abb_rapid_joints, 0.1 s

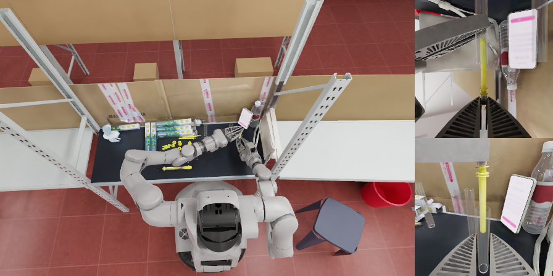R joints -101 -9 3 -126 3 -30 14, 518 -192 87, 87 23 -42, 26 -97 0, 20. L joints 5 36 118 -90 119 38 -6, 520 -184 218, 42 -91 -4, 91 42 3, 8. Camera -173 45 1453, 46 -2 -89, -5 -100 0
T_ROB_R: MoveAbsJ [-100.8,-8.6,3.4,-125.9,3.1,-29.7,14.3], vmax, fine, tool0;
T_ROB_R: g_MoveTo 20.4;
T_ROB_L: MoveAbsJ [5.2,36.3,117.8,-90.4,118.8,37.7,-5.6], vmax, fine, tool0;
T_ROB_L: g_MoveTo 8.3;

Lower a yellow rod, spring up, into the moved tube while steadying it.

T_ROB_R: g_MoveTo 15.1;
T_ROB_L: MoveAbsJ [7.3,34.6,117.6,-86.8,118.8,39.1,-4.6], vmax, fine, tool0;
T_ROB_L: g_MoveTo 2.6;
